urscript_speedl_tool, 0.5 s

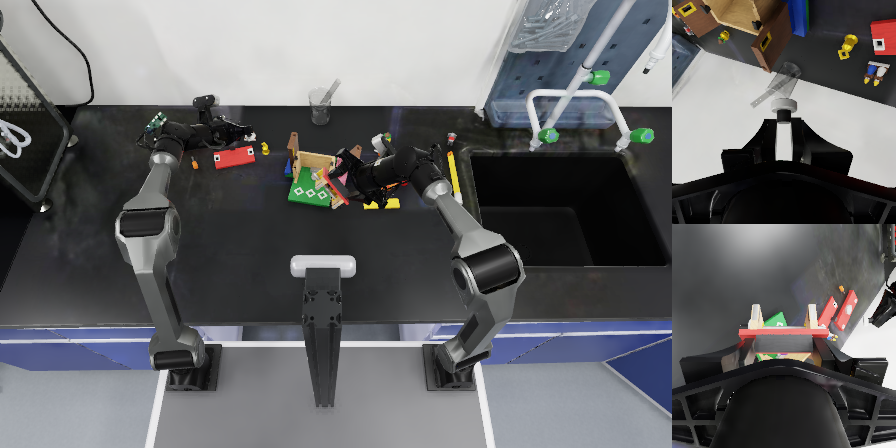R 33 798 567, -59 75 29, -62 -66 43, 58. L -226 823 758, 56 53 63, -82 48 32, 13. Camera 1038, 2 87 50, 100 -2 0

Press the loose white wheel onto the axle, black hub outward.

speedl(in_tool([0.000, 0.000, 0.000, 0.00, 0.00, 0.00]), a=5) # right
rq_move(205) # right
speedl(in_tool([0.019, -0.114, -0.014, 0.18, 0.06, -0.11]), a=5) # left
rq_move(255) # left
